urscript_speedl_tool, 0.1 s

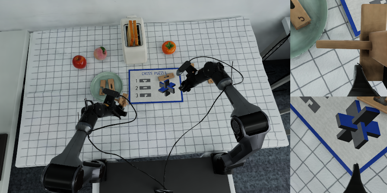R 187 871 344, -35 94 6, 65 20 73, 45. L -137 879 224, 32 91 27, 91 -21 -37, 28. Camera 974, -1 95 31, 100 1 0

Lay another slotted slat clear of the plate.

speedl(in_tool([-0.069, 0.220, 0.005, -0.42, -0.16, 0.82]), a=5) # right
rq_move(138) # right
speedl(in_tool([0.085, -0.097, 0.049, 0.40, -0.03, 0.83]), a=5) # left
rq_move(255) # left
